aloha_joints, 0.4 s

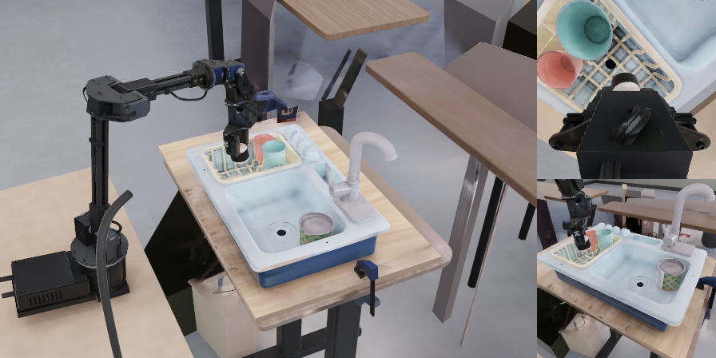R joints 24 3 4 -4 80 71, 312 107 133, -2 -4 -100, -72 -69 5, 28. Camera -61 -873 824, 33 73 -60, 91 -42 -1
[0.421, 0.057, 0.063, -0.078, 1.390, 1.236, 0.57]

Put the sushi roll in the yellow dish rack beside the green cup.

[0.433, 0.081, 0.111, -0.084, 1.323, 1.196, 0.44]
